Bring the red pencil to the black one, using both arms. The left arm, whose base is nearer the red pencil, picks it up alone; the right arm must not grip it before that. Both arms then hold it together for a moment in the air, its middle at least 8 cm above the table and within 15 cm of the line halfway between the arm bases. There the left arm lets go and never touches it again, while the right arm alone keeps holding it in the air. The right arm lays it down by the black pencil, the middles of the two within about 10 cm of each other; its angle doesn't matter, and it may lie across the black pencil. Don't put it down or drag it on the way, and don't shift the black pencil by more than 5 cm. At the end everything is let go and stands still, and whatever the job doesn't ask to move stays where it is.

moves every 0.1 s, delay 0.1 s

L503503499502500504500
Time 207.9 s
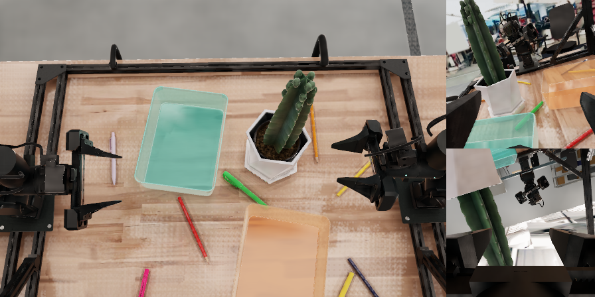C567 R552696328400505498501469405080 L449697316600502509508526404080

L506505498504501508500
L513511494508503517494
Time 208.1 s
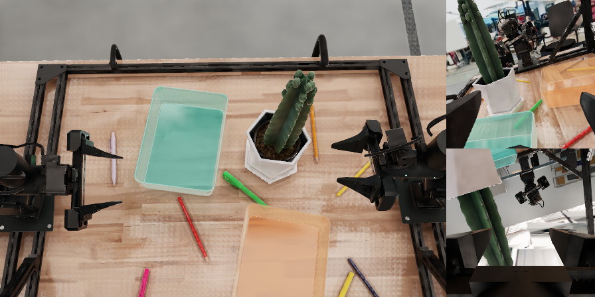C567 R552696328400505498501469405080 L449697316599507508506528404080

L519517492512504524494
L524521489516506531485
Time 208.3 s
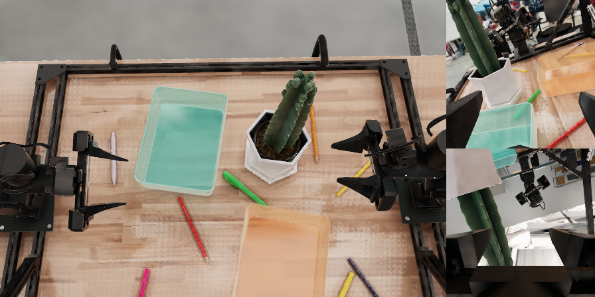C567 R552696328400505498501469405080 L452699315598518507501533406076

L526524488517508534488
L527525488517510534482
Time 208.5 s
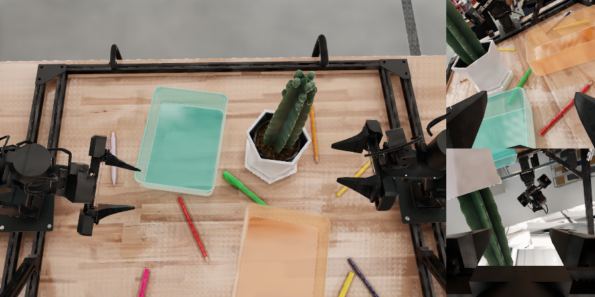C567 R552696328400505498501469405080 L456704313592540506487542410067

L527525488516511534488
L526525488516513534483
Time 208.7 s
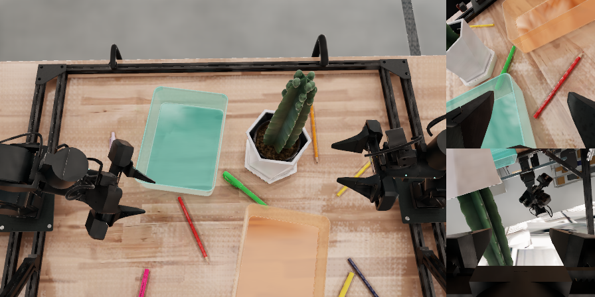C567 R552696328400505498501469405080 L461709311580560505470547417056

L525526488515515534489
L524529490513516534491
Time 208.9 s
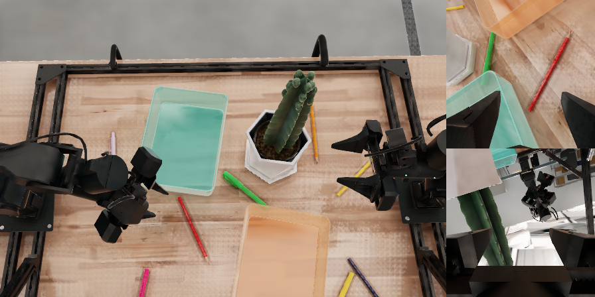C567 R552696328400505498501469405080 L466713309563577505451545425046

L523530490512517533500
L519529491510517531500
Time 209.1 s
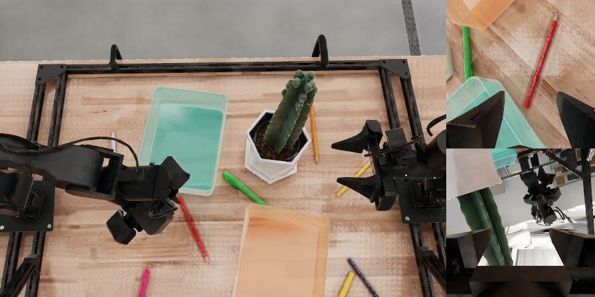C567 R552696328400505498501469405080 L471718307544590506433537435041

L517527492509516529500
L511520495505511520500
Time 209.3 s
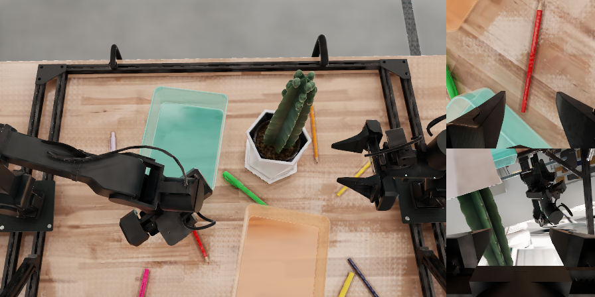C567 R552696328400505498501469405080 L475724306525597508420525446040

L507514497503507513500
L503507499501503505500
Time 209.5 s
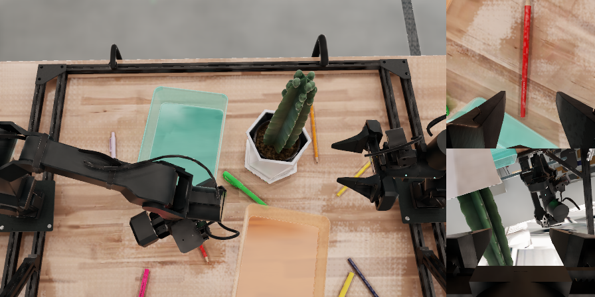C567 R552696328400505498501469405080 L478728305511599509413514453040

L501502499
hold
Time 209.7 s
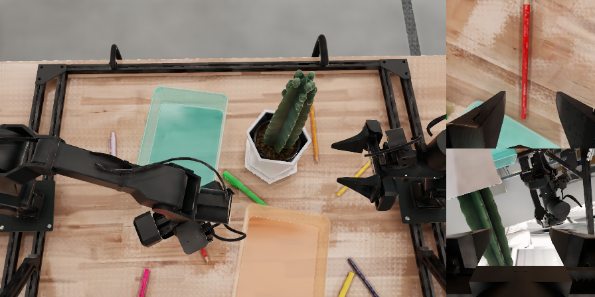C567 R552696328400505498501469405080 L478728305510599509412513454040

hold
hold
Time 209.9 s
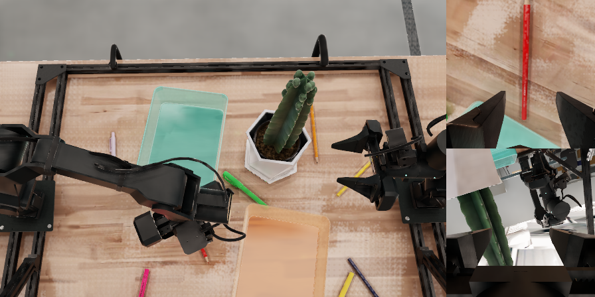C567 R552696328400505498501469405080 L478728305510599509412513454040

hold
L500507502501500501494
L501514504501500501494
L503528506500500500488
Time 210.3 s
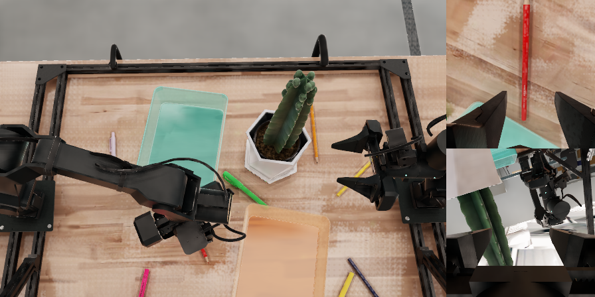C567 R552696328400505498501469405080 L478730305509599509412513454036

L503539507500500500491
L503534504500500500494
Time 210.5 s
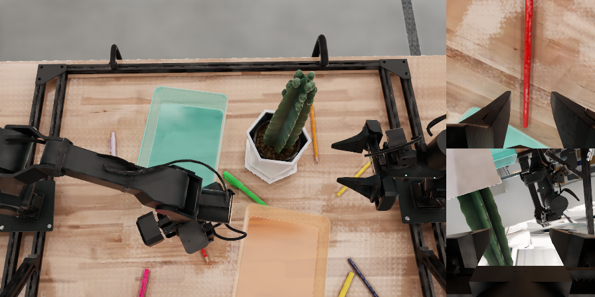C567 R552696328400505498501469405080 L478738306510599509412513454027

L502523502
L502510501
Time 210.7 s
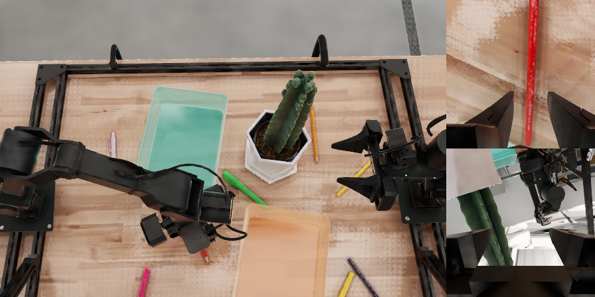C567 R552696328400505498501469405080 L479742307509599510412513454026

L499504500
hold
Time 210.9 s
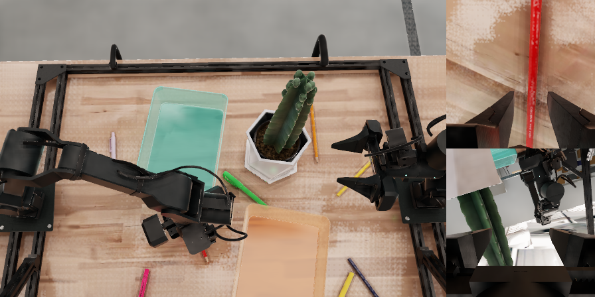C567 R552696328400505498501469405080 L479744307510599510412513454026

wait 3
L501503500
L501506500
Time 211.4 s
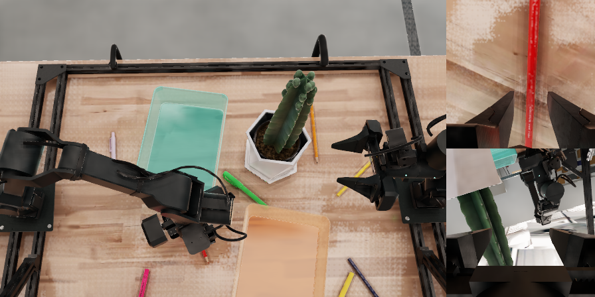C567 R552696328400505498501469405080 L479744307509599510412513454026

L500507500
L500506500
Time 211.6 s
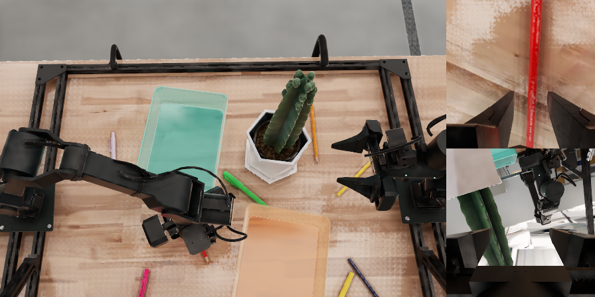C567 R552696328400505498501469405080 L479745307510599510412513454026

L500503500500500500474
L500501500500500500474
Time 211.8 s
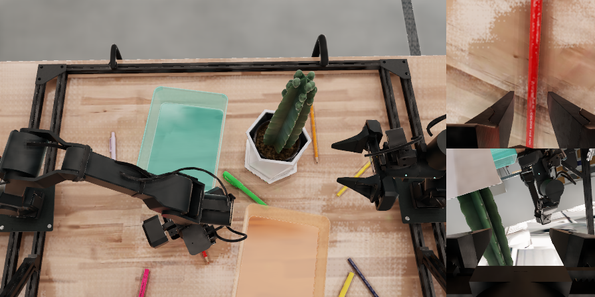C567 R552696328400505498501469405080 L479746307510599510412513454020

L500500500500500500486
L500500500500500500494
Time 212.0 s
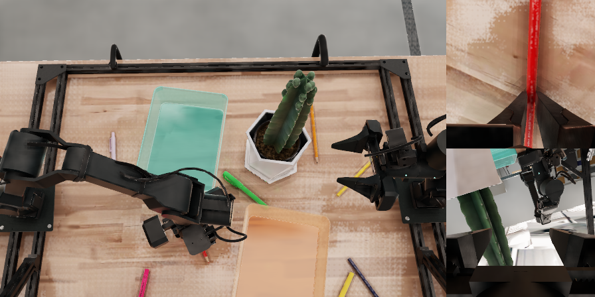C567 R552696328400505498501469405080 L479746307510599510412513454006

L500500500500500500494
L500500500500500500494
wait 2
L500494500500498497494
L500489499500496494494
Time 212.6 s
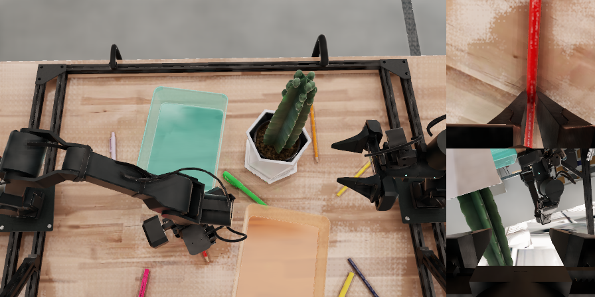C567 R552696328400505498501469405080 L479746307510599509412513454006

L501477498498491485494
L502467497497487478494
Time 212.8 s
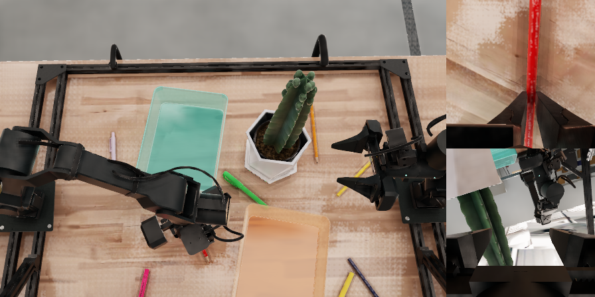C567 R552696328400505498501469405080 L479743306515598509415518451006

R494498496501500500500 L506458496494484473494
R489495492502500500500 L508455494492482470494
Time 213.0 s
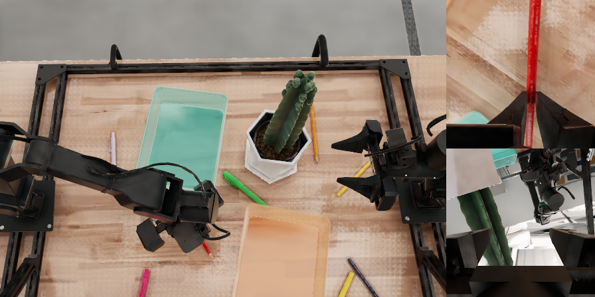C567 R551697327400506497501469405080 L479736306531595510424531443006

R478489485504499501492 L511457494489482469494
R470486478506499501492 L513459493487483469494
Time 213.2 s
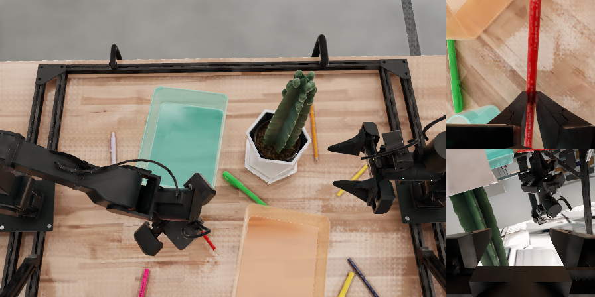C567 R548695325400506497501471404079 L481728304549587510440542432006

R465484473507499501485 L516461493484484470494
R464484472507499500489 L517463492482485470494
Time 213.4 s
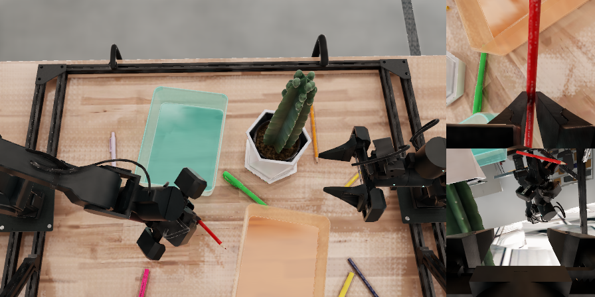C567 R540691319400505496502476403069 L485719302569572510463547420006

R464484473507499500483 L518466492479487471494
R464484473507499501488 L518468492478488470494
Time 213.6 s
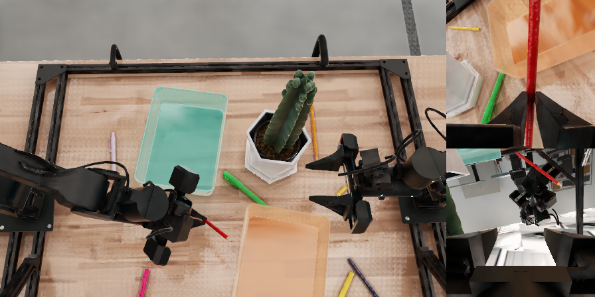C567 R535690314400506495503480402062 L488714301579561509476543413006

R463484474507499501486 L518471491476490471494
R462484474507499501491 L518474491475491472494
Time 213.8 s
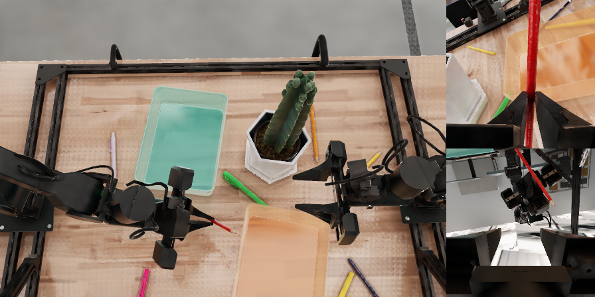C567 R527686308400506495504485401052 L492708299589544508492533406006

R461486477507499501495 L516479493476494475494
R460488480506499501500 L514482493477496477494
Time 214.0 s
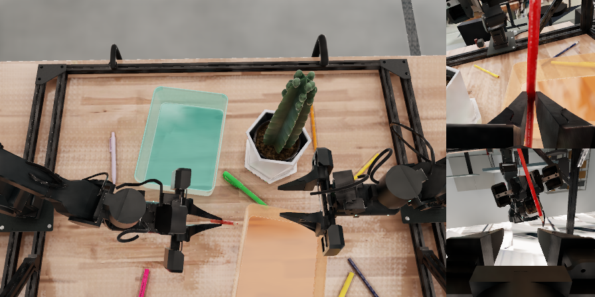C567 R518682302400505494505492401045 L497703296597523507505513401006

R470492487505499501500 L509489496484497484494
R479495492503499500500 L505495497490499490494
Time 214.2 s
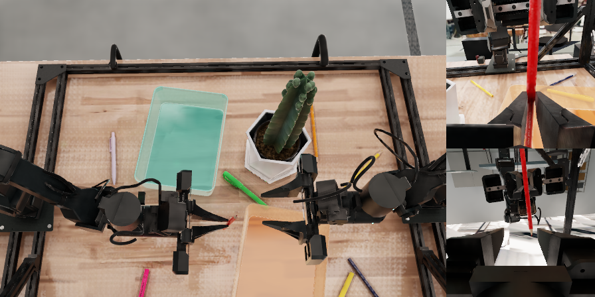C567 R511681299400505494506495400045 L500700294599511508508499400006

R490499497 L502498499496500496494
R497500499
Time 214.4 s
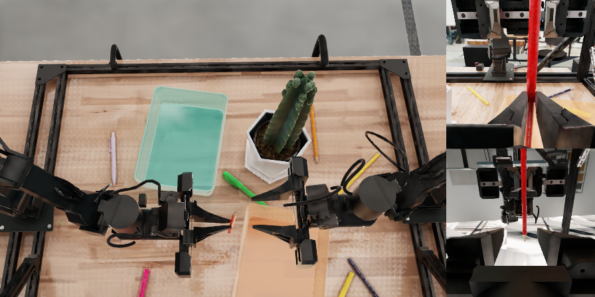C567 R509680298400505493507496400045 L501700294599508508508497400006

hold
hold
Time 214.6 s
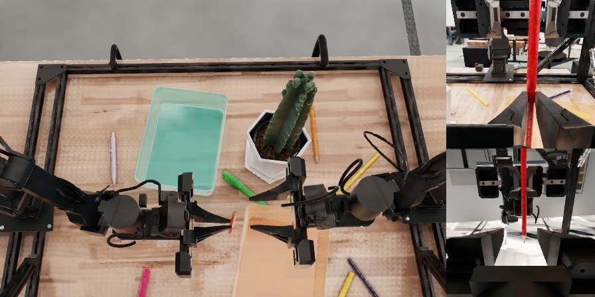C567 R508680298400505493507496400045 L501700294599508508508496400006

hold
hold
R491502498500500500487
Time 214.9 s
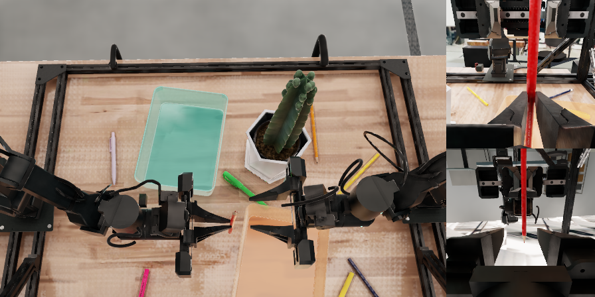C567 R508680298400505493507496400045 L501700294599508508508496400006

R481504497500500500487
R476503496500500501486
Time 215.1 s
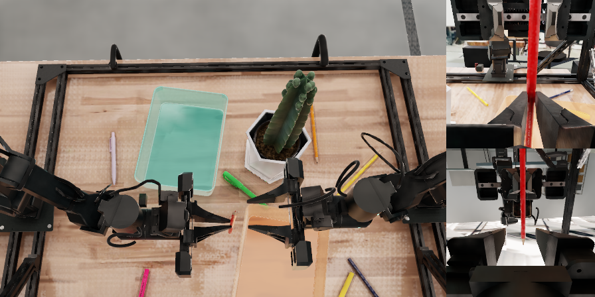C567 R505681297400505493507496400034 L501700294599508508508496400006

R477502496500500501493
R486501497500500500470
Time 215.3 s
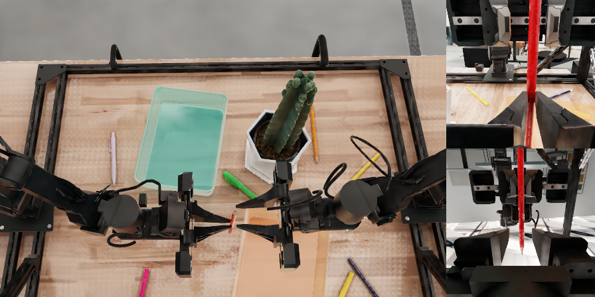C567 R501682297400505493506496400029 L501700294599508508508496400006

R495500498500500500473
R500500499500500500485
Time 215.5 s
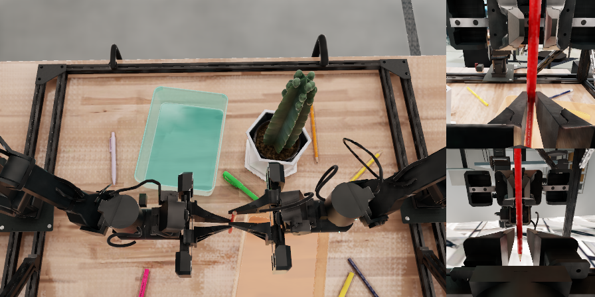C567 R499682296400505494506496400011 L501700294599508508508496400006

R500501499500500500495
R500501500500500500495
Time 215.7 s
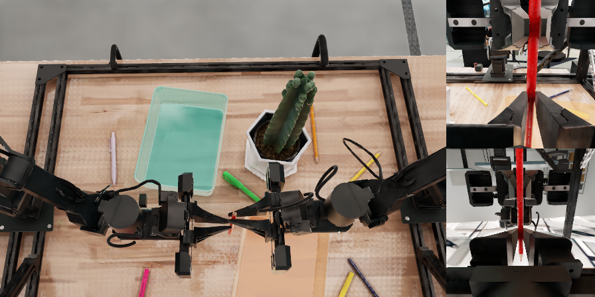C567 R499682296400505494506496400007 L501700294599508507508496400006

R500501499500500500495
hold
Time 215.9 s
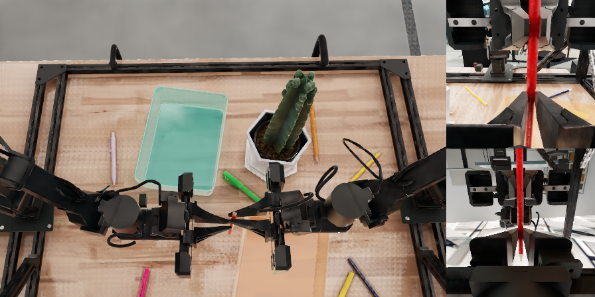C567 R499682296400505494506496400007 L501700294599508507508496400006

hold
hold
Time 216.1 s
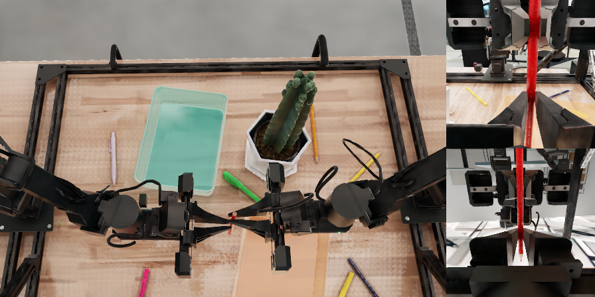C567 R499682296400505494506496400007 L501700294599508507507496400006

hold
L500501501500499500518
L500500500500500499518
R507500500 L494498500500500500516
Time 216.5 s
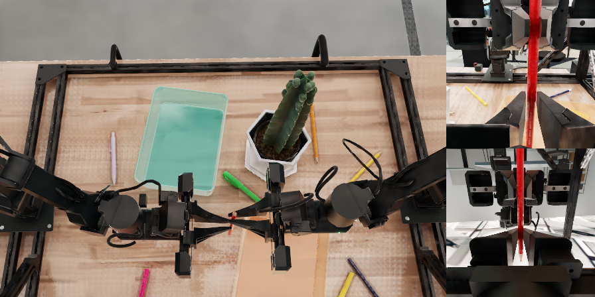C567 R499683296400505494506496400007 L501700294599507508509496400021

R514499500 L488500499500500502500
R530502498497498496495 L477499499500500505514
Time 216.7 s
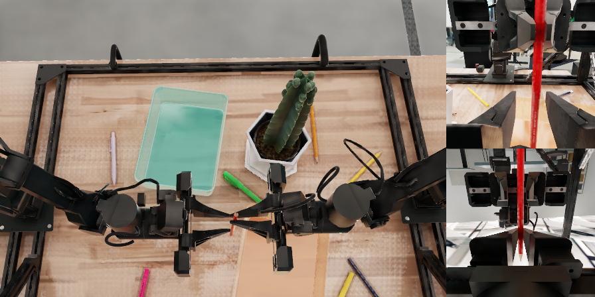C567 R501682296400505493507496400007 L499699294599508508508496400024

R542504497494496493495 L468496499499500506513
R548509496486494485495 L463496499500500507515
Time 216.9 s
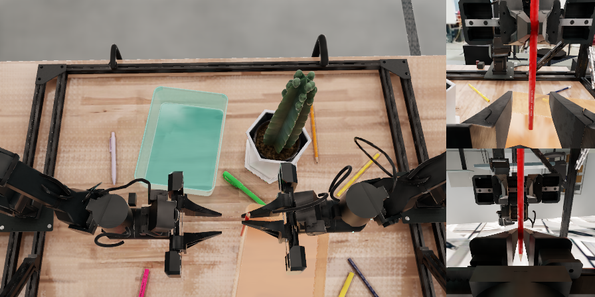C567 R507683295401508491508494401007 L494699294599511508508496400032

R548512495480492479495 L464497500500500507508
R546515495477494474495 L473498500500500505505
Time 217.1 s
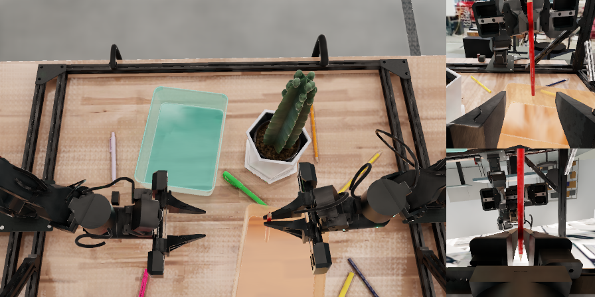C567 R519686295404522484511478403007 L485697294598517508509497400043

R544515494477495473495 L482498500
R543516494478499472495 L491499500
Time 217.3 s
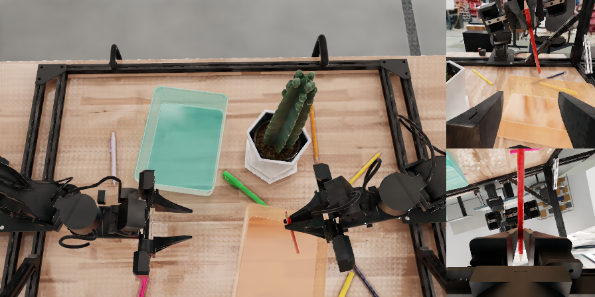C567 R528689294410537477508462408007 L481697294598519508509496400044

R543519494479501470495 L497500500
R541521495482504470495
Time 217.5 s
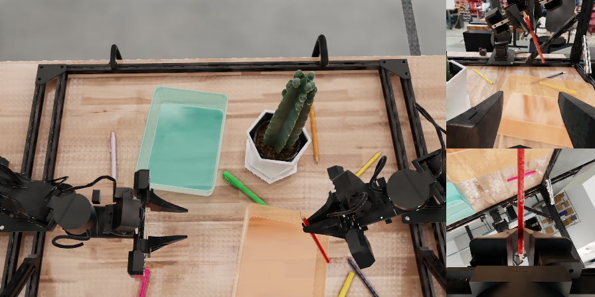C567 R534692293416547473501451413007 L480696294598519508509496400044

R541523495483506469495
R540525494486509469495
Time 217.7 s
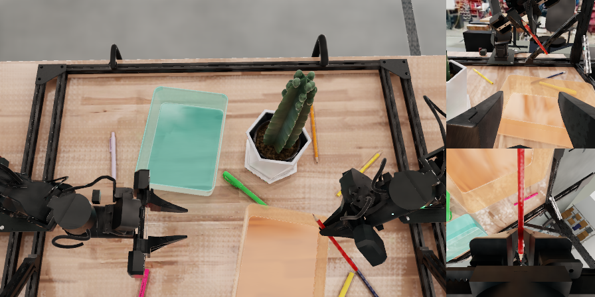C567 R545699292430564469482442420007 L480697294598519508509497400044

R538526494488511469495
R536530494491514469495
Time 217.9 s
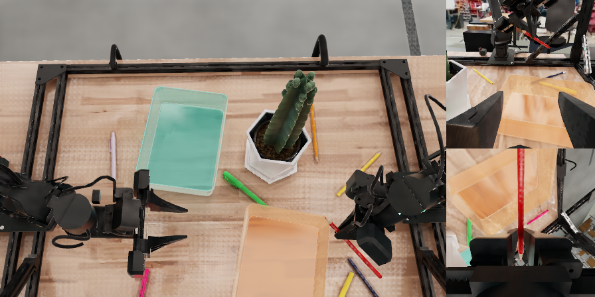C567 R551703292439573468468441426007 L480697294598519508509497400044

R534532495493516469495
R533535495496518470495
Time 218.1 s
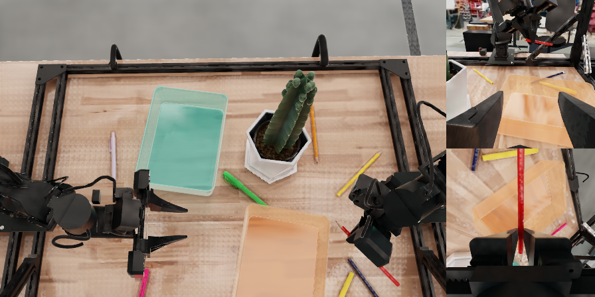C567 R561711290457585471444449435007 L480697294598519508509497400044

R531537496499519470495
R530547495501515477495
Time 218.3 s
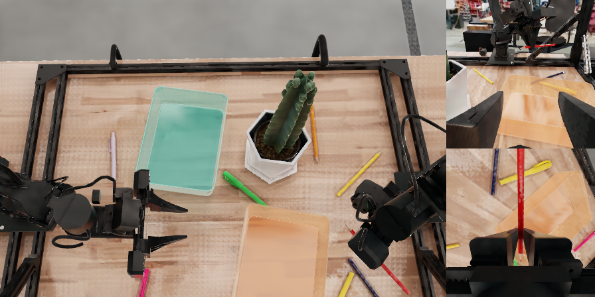C567 R567716290468591474430458442007 L480697294598519508509497400044

R528555496502512484495
R522557497501506493495
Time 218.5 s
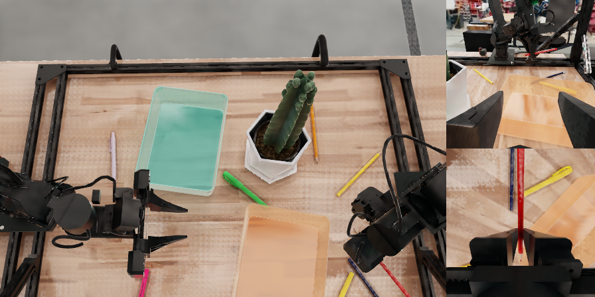C567 R573725289479595478419470449007 L480697294598519508509497400044

R514552499
R507540500
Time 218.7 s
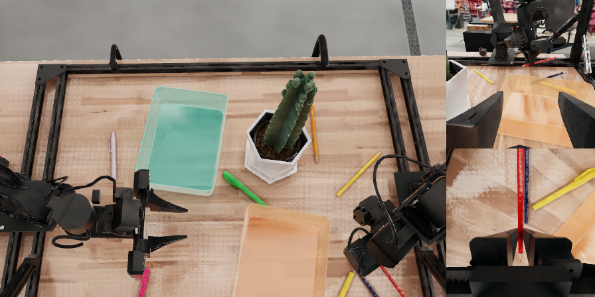C567 R578739288482596479417474451007 L480697294598519508509497400044

R503528500
R500516500
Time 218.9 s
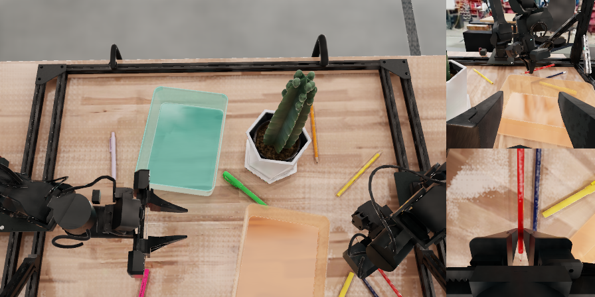C567 R579743288482596479417474451007 L480697294598519508509497400044

R501511500
R500505501
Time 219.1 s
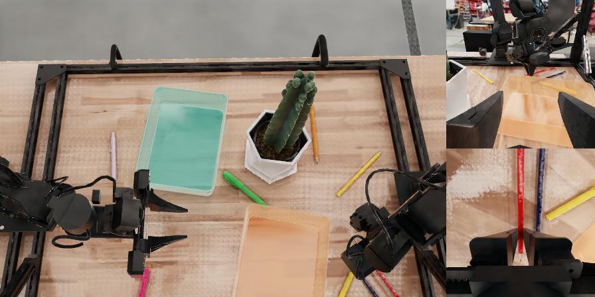C567 R579746288482596479417473451007 L480697294598519508509496400044

hold
hold
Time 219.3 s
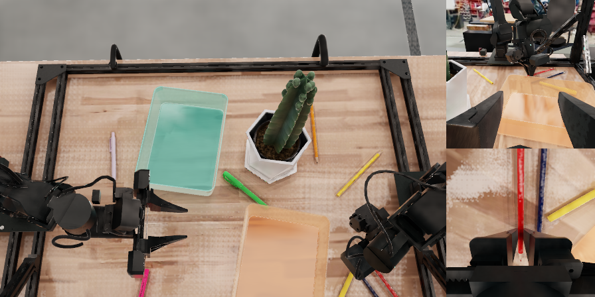C567 R579747288482596479417473451007 L480697294598519508509496400044

hold
hold
R500500500500500500515
